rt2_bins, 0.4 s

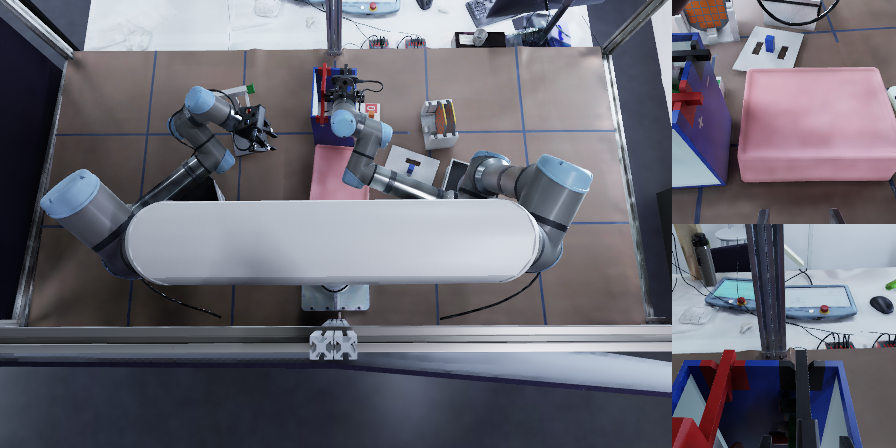R 649 -47 265, 76 -4 -65, -5 -100 0, 49. L 434 204 302, -7 -57 -82, -99 11 1, 42. Camera -141 -15 1607, 21 1 -98, -1 -100 -1

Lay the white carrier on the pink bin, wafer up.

0 128 128 128 128 128 128 231 128 128 128 128 128 128 133
